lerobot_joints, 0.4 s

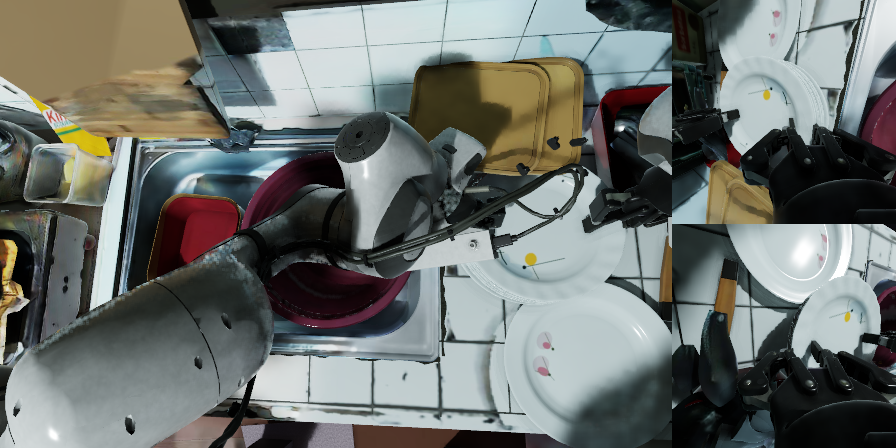R joints -7 30 -14 -109 25 118 -38, 535 -437 163, -18 34 -92, 2 94 34, 39. L joints -31 47 -13 -87 -29 143 -19, 529 -250 161, -11 -48 -87, -5 88 -48, 31. Camera 358 -130 916, 24 15 -96, 2 -99 -14
{"right_j1.pos": -7.3, "right_j2.pos": 29.8, "right_j3.pos": -13.6, "right_j4.pos": -109.0, "right_j5.pos": 24.9, "right_j6.pos": 118.1, "right_j7.pos": -37.6, "right_grip.pos": 43, "left_j1.pos": -30.6, "left_j2.pos": 46.8, "left_j3.pos": -13.1, "left_j4.pos": -86.9, "left_j5.pos": -28.8, "left_j6.pos": 142.8, "left_j7.pos": -19.4, "left_grip.pos": 35}

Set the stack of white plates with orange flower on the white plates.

{"right_j1.pos": -7.0, "right_j2.pos": 26.2, "right_j3.pos": -13.8, "right_j4.pos": -109.8, "right_j5.pos": 24.3, "right_j6.pos": 115.0, "right_j7.pos": -35.8, "right_grip.pos": 0, "left_j1.pos": -31.2, "left_j2.pos": 45.0, "left_j3.pos": -12.9, "left_j4.pos": -86.1, "left_j5.pos": -28.8, "left_j6.pos": 141.5, "left_j7.pos": -21.9, "left_grip.pos": 0}
